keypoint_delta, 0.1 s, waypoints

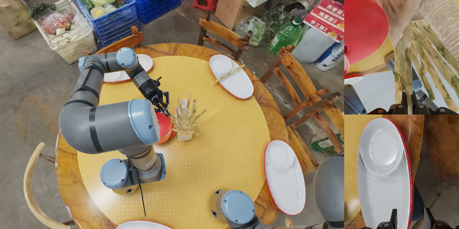R 687 935 124, -49 87 1, 87 49 -1, 40. L -21 845 373, 60 37 -71, 79 -44 44, 8. Camera 1074, 0 92 40, 100 0 0

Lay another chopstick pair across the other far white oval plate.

R501500500495497500503501500 L460424494491505496503498503
